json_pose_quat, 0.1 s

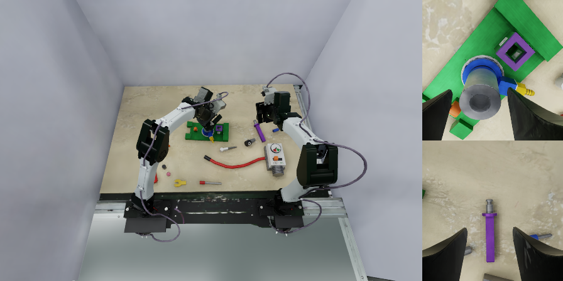R 431 -256 142, 73 20 -65, 27 -96 1, 56. L 422 24 77, 29 -39 -87, -81 -58 -1, 67. Camera -163 8 966, 48 0 -88, -1 -100 -1
{"right": {"position": [0.431, -0.256, 0.142], "rotation": [0.052, -0.899, -0.128, -0.416], "gripper": 0.056}, "left": {"position": [0.422, 0.024, 0.077], "rotation": [0.113, 0.861, -0.442, 0.226], "gripper": 0.067}}

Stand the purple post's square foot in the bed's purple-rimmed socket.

{"right": {"position": [0.430, -0.256, 0.139], "rotation": [0.051, -0.901, -0.129, -0.411], "gripper": 0.055}, "left": {"position": [0.421, 0.024, 0.080], "rotation": [0.113, 0.861, -0.441, 0.226], "gripper": 0.069}}
